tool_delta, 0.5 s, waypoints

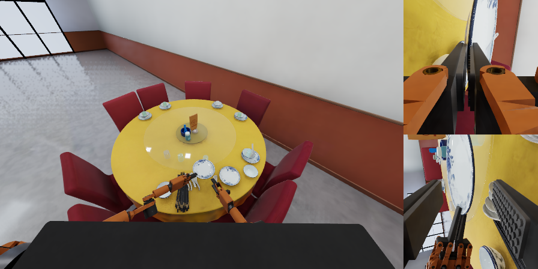R 80 794 391, -39 35 85, 15 94 -31, 43. L -44 819 461, 74 33 59, 25 -94 21, 2. Base. Camera 958, 0 68 73, 100 -1 0

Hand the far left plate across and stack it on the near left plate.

R499501514502499501483 L500500500500500500498 B500500500
